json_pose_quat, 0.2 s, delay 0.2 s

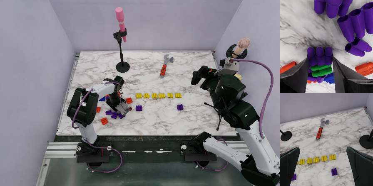R 242 -251 403, 99 -4 -15, -7 -98 -18, 87. L 285 209 19, -9 -4 -100, -71 70 3, 40. Camera -174 46 947, 51 -1 -86, -1 -100 0
{"right": {"position": [0.242, -0.251, 0.403], "rotation": [0.046, -0.754, 0.085, -0.649], "gripper": 0.087}, "left": {"position": [0.285, 0.209, 0.019], "rotation": [0.048, 0.385, -0.922, 0.004], "gripper": 0.040}}

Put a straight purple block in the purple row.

{"right": {"rotation": [0.046, -0.754, 0.086, -0.650]}, "left": {"position": [0.285, 0.184, 0.070], "rotation": [0.036, 0.459, -0.888, 0.010], "gripper": 0.025}}
